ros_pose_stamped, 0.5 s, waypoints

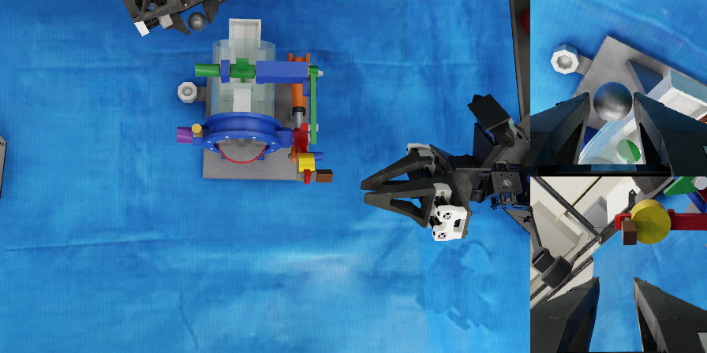R -45 -152 163, -3 100 1, 73 3 -68, 19. L 194 80 145, 0 -9 -100, 48 -87 8, 24. Camera -168 -2 809, 21 -2 -98, 1 -100 2
right_pose: {position: {x: -0.0455, y: -0.1525, z: 0.1633}, orientation: {x: -0.642, y: -0.290, z: -0.272, w: 0.656}}
right_gripper: {position: 0.0189}
left_pose: {position: {x: 0.1944, y: 0.0801, z: 0.1448}, orientation: {x: 0.967, y: 0.250, z: -0.009, w: 0.042}}
left_gripper: {position: 0.0238}

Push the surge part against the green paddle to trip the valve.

right_pose: {position: {x: -0.0450, y: -0.1523, z: 0.1636}, orientation: {x: -0.643, y: -0.288, z: -0.269, w: 0.657}}
right_gripper: {position: 0.0182}
left_pose: {position: {x: 0.1944, y: 0.0260, z: 0.1675}, orientation: {x: 0.995, y: 0.061, z: 0.072, w: 0.016}}
left_gripper: {position: 0.0000}
